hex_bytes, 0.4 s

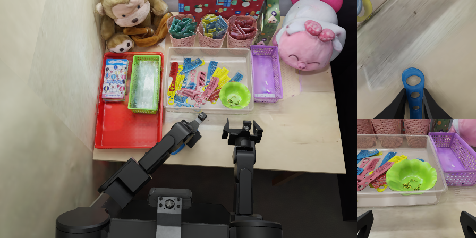R 236 1106 414, 7 34 94, 100 0 -7, 99. L 50 1204 399, 28 92 27, 69 0 -72, 20. Camera 1218, -1 93 36, 100 1 0

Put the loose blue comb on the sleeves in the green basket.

8008008008008008000268447FE7847FF7FD800D28
